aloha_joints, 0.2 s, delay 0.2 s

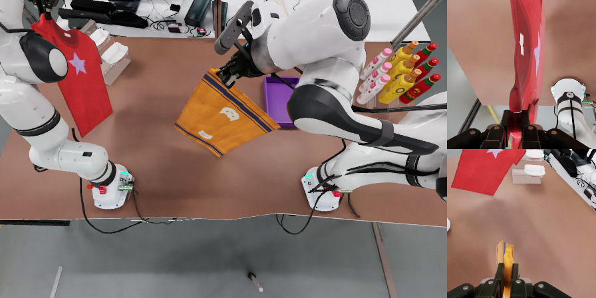R joints 44 -33 23 -115 3 124 6, 165 -20 617, 39 53 -75, 87 -49 11, 11. L joints -8 16 9 -58 17 47 19, 461 611 555, -46 23 -86, -18 -97 -16, 11. Camera -245 -20 1088, 36 -1 -93, 1 -100 1
[-0.135, 0.280, 0.150, -1.009, 0.294, 0.820, 0.329, 0.13, 0.760, -0.573, 0.405, -2.011, 0.060, 2.168, 0.097, 0.13]

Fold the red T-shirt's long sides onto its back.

[-0.135, 0.280, 0.150, -1.009, 0.294, 0.820, 0.329, 0.01, 0.772, -0.607, 0.290, -2.077, 0.088, 2.213, -0.027, 0.00]
